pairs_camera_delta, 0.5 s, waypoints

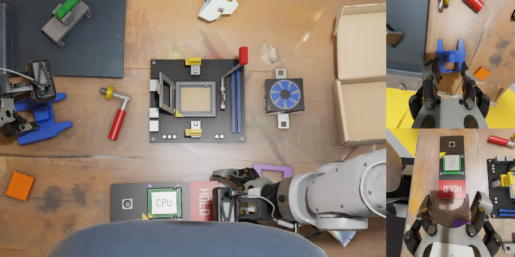R 46 137 975, -77 12 63, -2 -99 16, 99. L -306 -31 977, 33 7 94, 24 96 -15, 47. Camera 1036, 0 -16 -99

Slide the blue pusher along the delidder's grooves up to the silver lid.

R: position x=-10 y=+3 z=+19 rotation rx=+0.1 ry=+0.0 rz=+0.0 grip=+1 | L: position x=+0 y=+0 z=+0 rotation rx=-0.1 ry=+0.0 rz=+0.1 grip=+1
